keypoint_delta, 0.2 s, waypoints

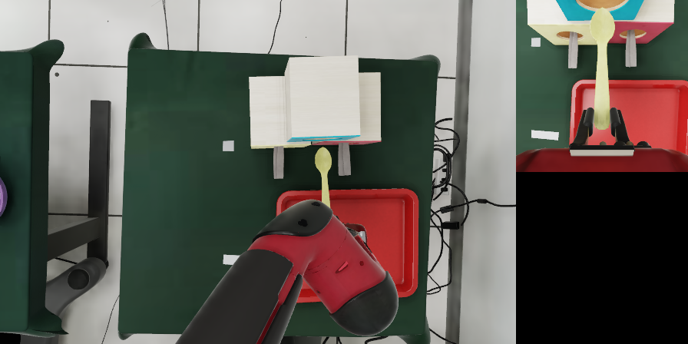R 143 817 -106, -1 96 28, 100 0 2, 18. Camera 1050, 1 100 -2, 100 -1 0

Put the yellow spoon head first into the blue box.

R500501510518500500482500499
